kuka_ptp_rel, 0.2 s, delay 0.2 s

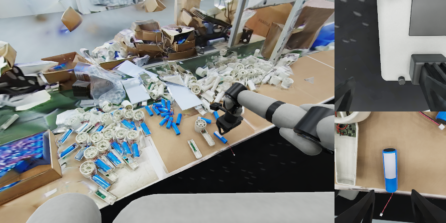R joints -38 19 -42 -59 13 67 -31, 541 -219 70, 2 1 -100, 54 -84 0, 46. L joints 51 17 -1 -95 1 42 1, 77 186 -209, 0 0 -100, 0 -100 0, 89. Torso joints 700. Base. Camera 64 62 694, 70 -1 -72, -1 -100 0

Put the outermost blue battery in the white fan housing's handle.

R: PTP_REL {A1 -0.66, A2 -1.91, A3 -0.05, A4 3.62, A5 -2.55, A6 -1.28, A7 -2.10}
R: GRIP(46.8)
L: GRIP(89.3)
